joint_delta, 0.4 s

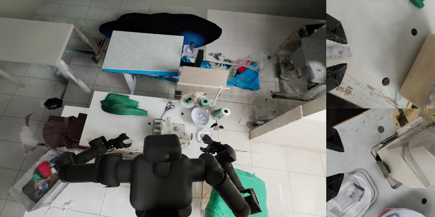R joints 54 -35 -15 -134 13 41 48, 171 -331 136, 22 27 -94, 77 -64 0, 42. L joints 3 73 -53 -103 26 9 -14, 230 280 48, 23 -45 -86, -89 -45 0, 39. Camera 16 -14 1451, 34 0 -94, -2 -100 -1

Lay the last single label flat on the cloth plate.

R500500500500500500500501 L507503500515506486506502
